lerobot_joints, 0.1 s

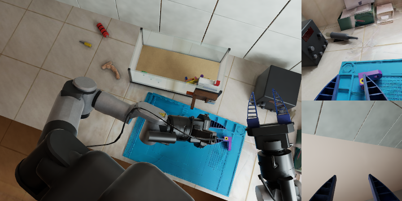R joints -47 -78 59 -109 -67 -36 69, 491 -100 363, 63 74 24, -61 66 -44, 49. L joints -42 40 -64 -112 -1 30 59, 403 -104 102, 55 -75 -35, -83 -48 -29, 35. Camera 127 12 1055, 21 17 -96, 64 -77 0
{"right_j1.pos": -46.6, "right_j2.pos": -77.7, "right_j3.pos": 58.6, "right_j4.pos": -109.3, "right_j5.pos": -67.5, "right_j6.pos": -36.5, "right_j7.pos": 68.9, "right_grip.pos": 48, "left_j1.pos": -41.7, "left_j2.pos": 39.7, "left_j3.pos": -63.8, "left_j4.pos": -112.3, "left_j5.pos": -1.5, "left_j6.pos": 30.3, "left_j7.pos": 58.6, "left_grip.pos": 34}

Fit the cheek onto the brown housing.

{"right_j1.pos": -46.6, "right_j2.pos": -77.7, "right_j3.pos": 58.6, "right_j4.pos": -109.3, "right_j5.pos": -67.5, "right_j6.pos": -36.5, "right_j7.pos": 68.9, "right_grip.pos": 47, "left_j1.pos": -49.6, "left_j2.pos": 38.5, "left_j3.pos": -70.4, "left_j4.pos": -108.4, "left_j5.pos": 4.3, "left_j6.pos": 32.4, "left_j7.pos": 50.1, "left_grip.pos": 35}
